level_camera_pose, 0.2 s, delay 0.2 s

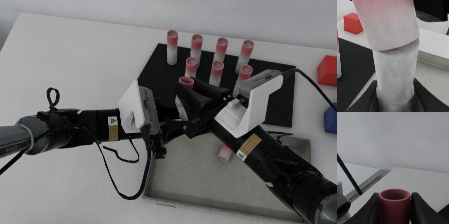R 32 469 296, -67 4 74, 69 41 59, 24. L 36 554 280, 96 21 17, 21 -16 -97, 23. Camera 681, 0 88 47, 100 0 0
R508617324433504574569541559024 L509638320596521517521484403023

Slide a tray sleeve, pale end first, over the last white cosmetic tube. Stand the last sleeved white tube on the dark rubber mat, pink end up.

R504618319431505572572514568013 L510638320596521517520485403011
